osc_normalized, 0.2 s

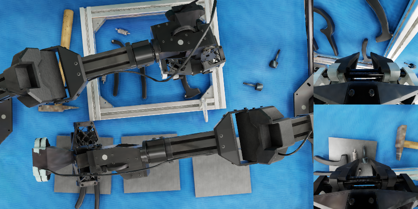R -94 195 28, -3 41 -91, 100 5 -1, 33. L 103 -87 40, -19 7 -98, 19 -98 -11, 33. Camera 1 -3 836, 2 -1 -100, -2 -100 1

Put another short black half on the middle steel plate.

[0.002, -0.001, -0.003, 0.002, -0.003, 0.001, -0.06, -0.007, 0.006, -0.044, 0.000, 0.000, 0.000, -0.02]
